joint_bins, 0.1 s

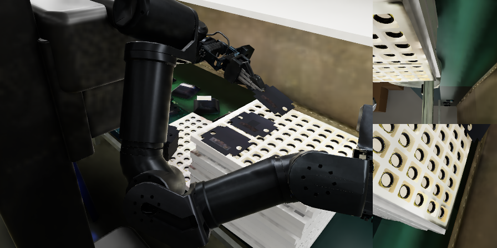R joints 25 -19 -61 -115 3 30 89, 257 -532 262, 71 41 -57, 49 -87 -2, 107. L joints -74 22 -101 -85 158 19 0, 417 -183 283, 4 -94 -34, 1 -34 94, 2. Camera -327 -683 707, 56 63 -54, 75 -66 0

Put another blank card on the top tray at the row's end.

128 128 128 128 128 128 128 255 133 123 130 136 125 130 128 0
